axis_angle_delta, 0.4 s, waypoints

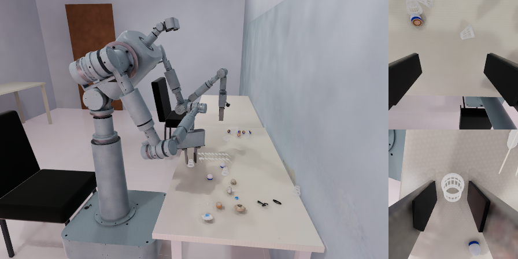R 286 -18 33, 0 0 -100, 92 39 1, 42. L 449 414 160, -2 1 -100, 1 -100 -1, 88. Camera 425 -1216 657, -9 93 -34, 100 10 0

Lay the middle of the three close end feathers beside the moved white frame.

right position: 0.0 0.2 4.7; rotation: 0.94 0.26 -0.21 0.4; gripper: 4.2
left position: 0.0 0.0 0.0; rotation: 0.71 -0.22 0.67 0.1
